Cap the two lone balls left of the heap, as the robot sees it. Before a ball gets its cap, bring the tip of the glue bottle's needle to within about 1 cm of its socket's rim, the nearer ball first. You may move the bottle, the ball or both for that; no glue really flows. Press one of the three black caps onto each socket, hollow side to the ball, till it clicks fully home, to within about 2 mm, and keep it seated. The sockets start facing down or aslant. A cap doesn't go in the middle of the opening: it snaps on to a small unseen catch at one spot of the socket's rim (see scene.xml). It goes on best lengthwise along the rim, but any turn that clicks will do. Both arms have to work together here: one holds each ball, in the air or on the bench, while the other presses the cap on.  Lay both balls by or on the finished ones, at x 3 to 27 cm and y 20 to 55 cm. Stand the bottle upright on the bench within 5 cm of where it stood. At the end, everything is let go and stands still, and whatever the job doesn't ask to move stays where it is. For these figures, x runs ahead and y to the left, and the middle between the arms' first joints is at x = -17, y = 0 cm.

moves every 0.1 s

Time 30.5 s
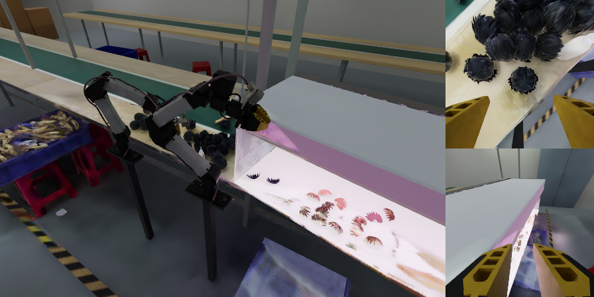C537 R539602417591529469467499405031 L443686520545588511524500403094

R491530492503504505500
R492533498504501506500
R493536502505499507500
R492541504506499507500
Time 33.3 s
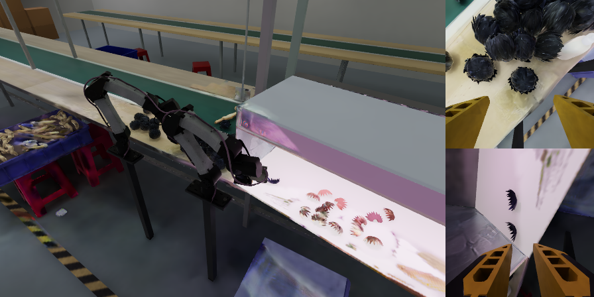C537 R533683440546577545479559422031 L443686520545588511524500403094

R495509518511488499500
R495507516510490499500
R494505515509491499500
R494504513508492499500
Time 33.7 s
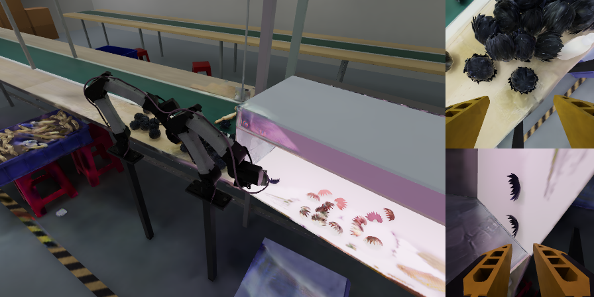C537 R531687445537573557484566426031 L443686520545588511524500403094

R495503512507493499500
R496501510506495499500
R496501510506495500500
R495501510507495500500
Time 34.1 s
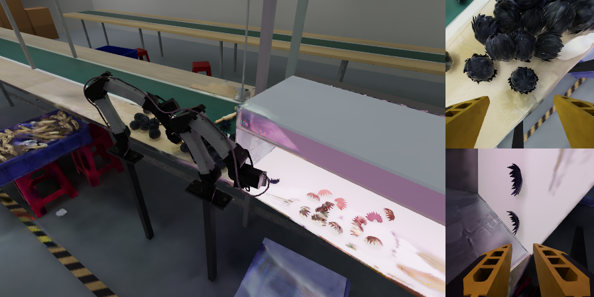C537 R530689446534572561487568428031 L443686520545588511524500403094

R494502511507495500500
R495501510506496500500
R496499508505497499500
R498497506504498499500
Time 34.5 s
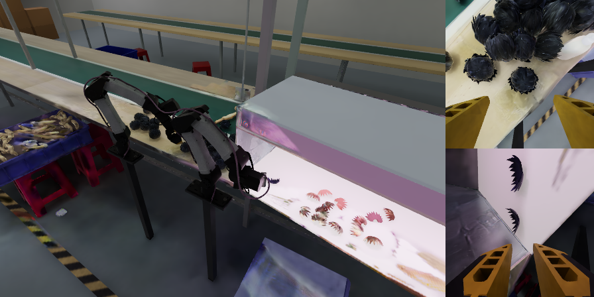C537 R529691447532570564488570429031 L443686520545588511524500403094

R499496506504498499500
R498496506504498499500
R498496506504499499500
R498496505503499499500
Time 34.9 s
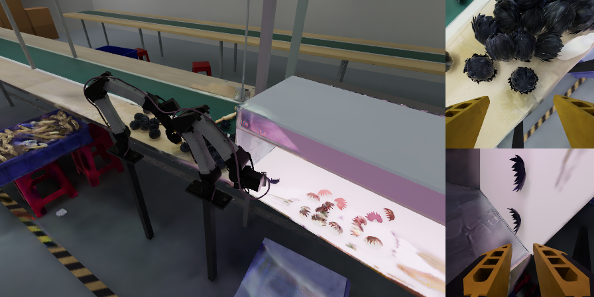C537 R530690448532569565490571430031 L443686520545588511524500403094

R498497504
R498498503
R498499502
hold
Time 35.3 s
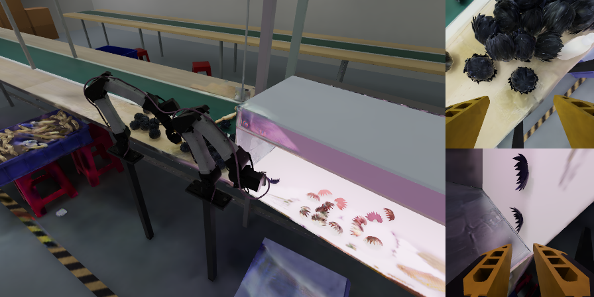C537 R529690449532568566490572431031 L443686520545588511524500403094

hold
hold
hold
hold
R501502501500503503500 L501501499501498500500
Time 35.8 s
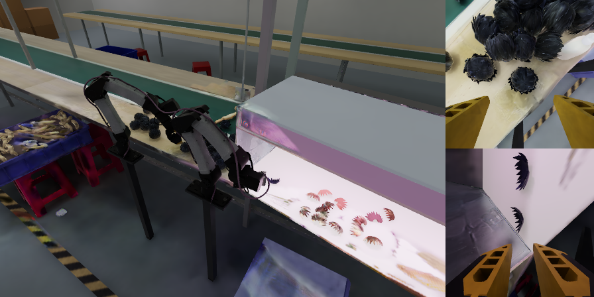C537 R529689449532568567490572431031 L443686520545588511524500403094

R502503503499505504500 L502502499502495501500
R506506506498510508500 L505504498504488501500
R509508507497515512500 L508506499505481501500
R512510507496520515500 L510505500507475500495
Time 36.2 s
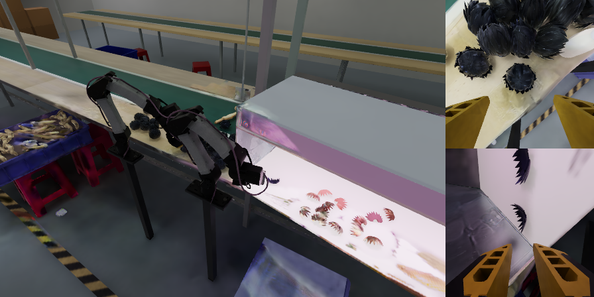C537 R528690454529570566481571433031 L443690517540590517531504405094

R514512506496525516500 L513502502509471498495
R515512504496527515500 L514501504510470496500
R516511503495528514500 L512502506511469496500
R518511501496525510500 L510508511510473496500
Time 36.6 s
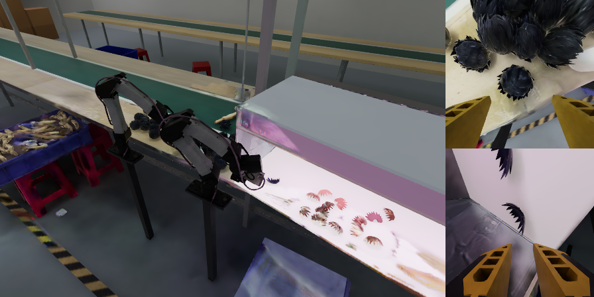C537 R528693458527575560460565435031 L446693515534589530549510414090

R519511501496522507500 L510512515509478496500
R520512499496518503500 L511515519507485495500
R521511500496513500500 L514515519505491495500
R521511499496510498500 L515511517503494495495
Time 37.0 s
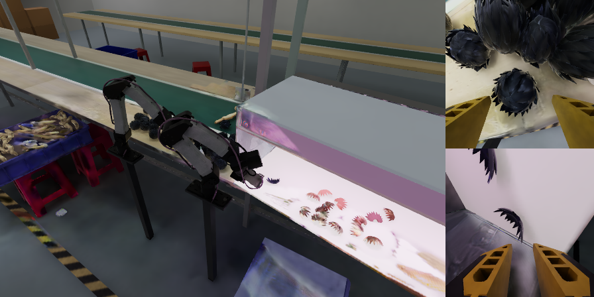C537 R529697461527579555447560440031 L448700517529587540561515422090

R521510499497508496500 L511510517503496496495
R520509499497506495500 L507505513503497497494
R520507500497505494500 L504502509503498498494
R521505501497504494495 L502500508503499499494
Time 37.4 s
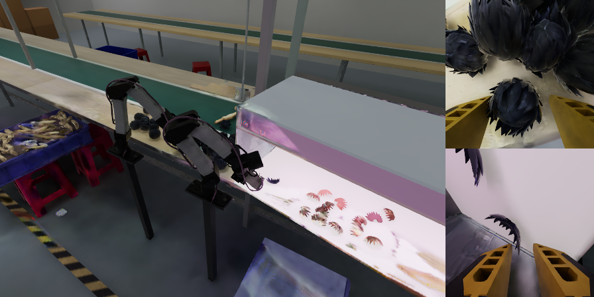C537 R530702463527580554443558442030 L451703520531586540564512424080

R521505502497504494495 L501500508503499500494
R520505501497504494494 L499500508503499500494
R519505500497504494495 L499500508503498500494
R515504498497504495500 L499500507503499500494
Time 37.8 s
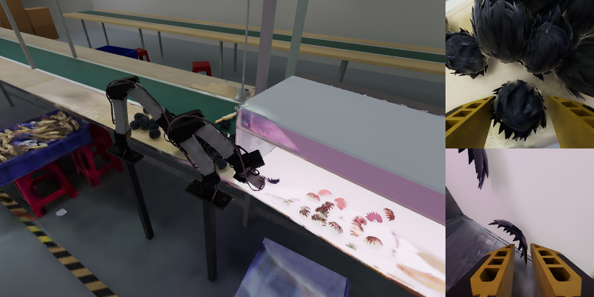C537 R533703464528579554444559442023 L451703520531586541564513425073

R512504497496504496500 L499500504502499501494
R510504496496503497495 L499500502501500501494
R508504495496503498495 L499500501501500500494
R508503494496503498494 L500499501500500500494
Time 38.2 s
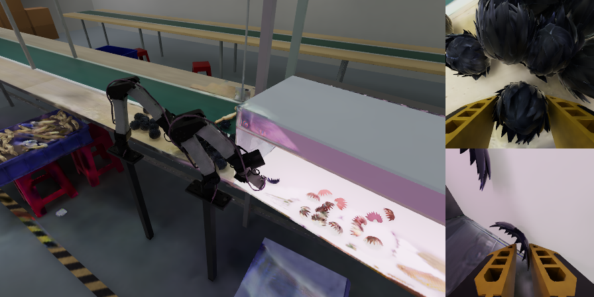C537 R534703465529579554444560442017 L451703522531585543565514425064

R508503494496503497494 L500499500500500500494
R508502495497503497494 L500499500500500500495
R507501496498502497495 L500499499500500500495
R507501496497502498495 L500499499500500500507
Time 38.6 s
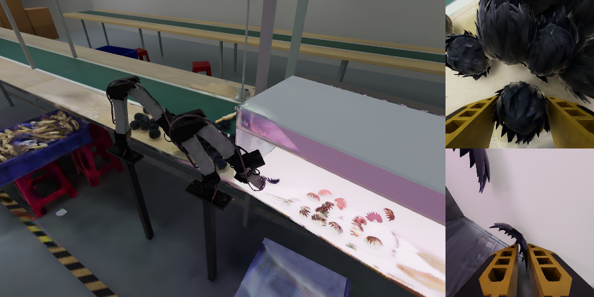C537 R534703465530579553444560443012 L451703522531585543565515425063

R506501496497502498500
R505501496497502498500
R505501496497502498500
R505501496497501498500
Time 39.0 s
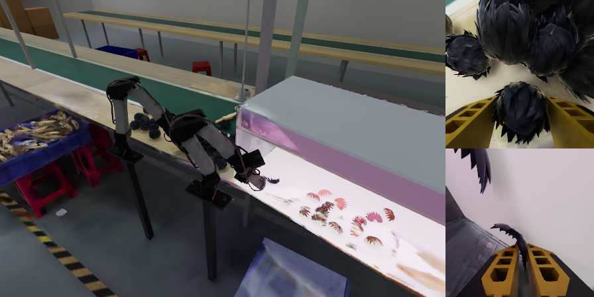C537 R535703465530579553444560443009 L451703522531585543565515425063

R505501496497501498500
R505501496497501498495
R505501496497501498495
R504501496497501498495
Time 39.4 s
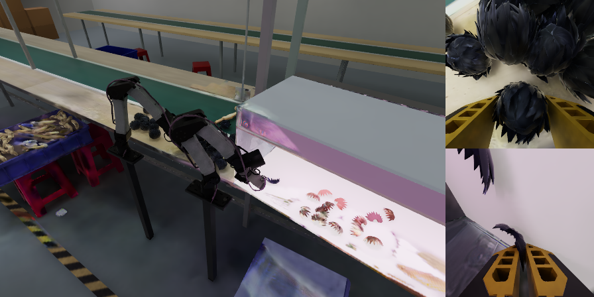C537 R535703465531579554444561443007 L451703522531585543565515425063

R503502496497501499495
R503502496497501499495
R503502496497501499495
R503502496497501499507 L500497500
R503502496497501499500 L500494499
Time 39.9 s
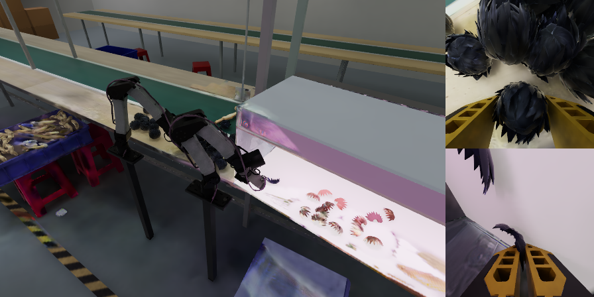C537 R535703465531579554444561443005 L451703522531585543565515425063

R503502496497501499500 L497484497
R503502496497501499500 L496474494
R503502496497501499500 L497461491501503497500
R503502496497501499500 L501452487502506494500
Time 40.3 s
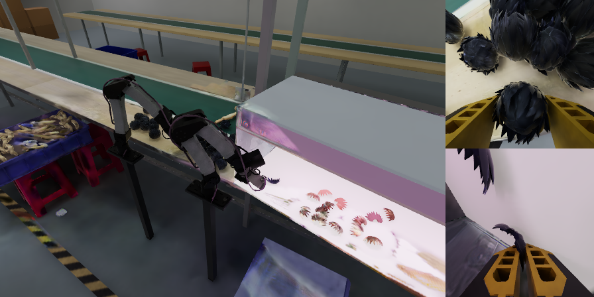C537 R535703465531579553444561443006 L449696520530585543564516424063

R503502496497501499500 L501461490502505495500
R503501495497501499500 L505463489504508495500
R503499495497501499500 L509463487505510495500
R502498495497501499500 L513459484506513493500
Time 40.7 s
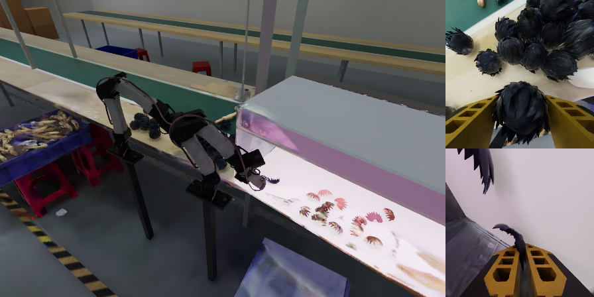C537 R535703465531579553444561443006 L449687517535583543559516421063

R502494493496501499500 L518453481506514491500
R501491491495501499500 L520453481507514490500
R500489490495501499500 L520457482507514491500
R498485486492500500500 L517465484506512492500
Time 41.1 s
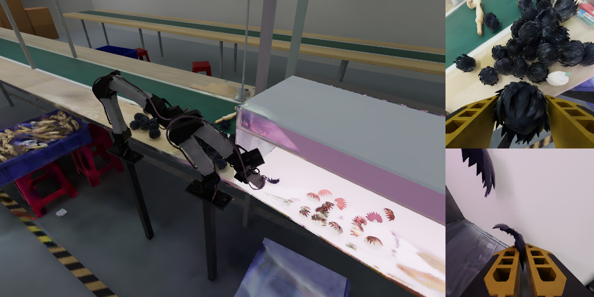C537 R535702463532581549444558441006 L454674510548577542548517414063

R497480482489499500500 L515469486505510493500
R497479481488498500500 L512477491503507494500
R494483483489497500500 L509482494502504495500
R491489485491497502500 L507487498501502496500
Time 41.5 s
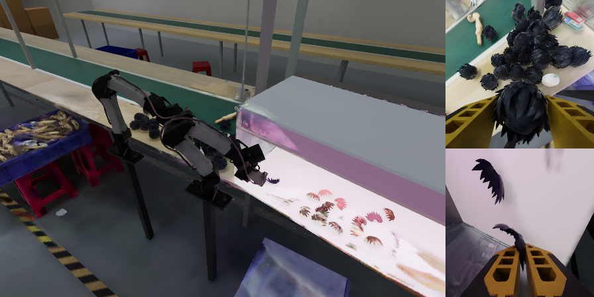C537 R535698458534585540445552435006 L456670508552575542543520412063

R490492488492497503500 L506488497500502496500
R494490490494497502500 L507488497500502495500
R497489494496497500500 L507488497499502495500
R498488494497498499500 L507489497499501495500
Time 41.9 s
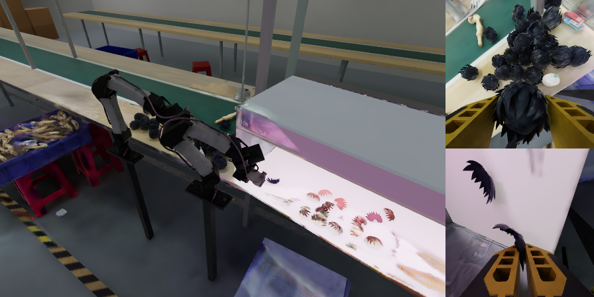C537 R532697455530589535444546431006 L456669508552574542542520411063

R498488494496498499500 L507490497499501495500
R499487494496498499500 L505494498499500496500
R500487496498498499500 L503498499
R501489498
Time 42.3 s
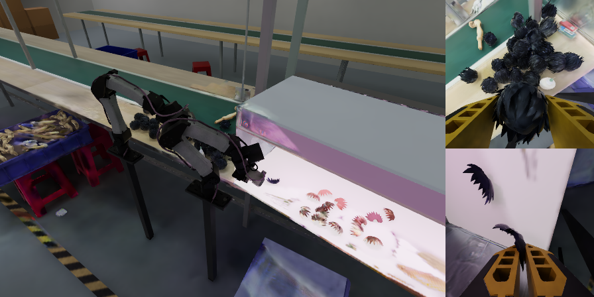C537 R531696453530590531445543429006 L458667507556572541542518411063

R501490500
R502490501
R502490501
R503490501 L499502500
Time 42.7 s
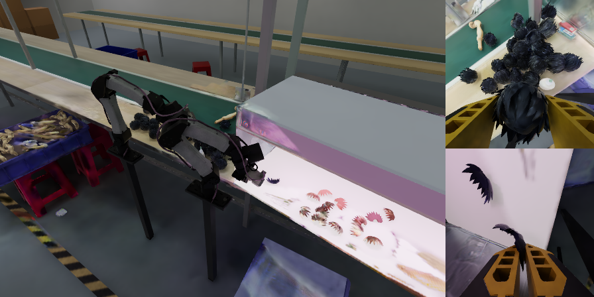C537 R531696452530590531445543428006 L458667507556572541542518411063

R503491501 L499502500
R501495501 L499502500
R499498502 L499502500
R499499502
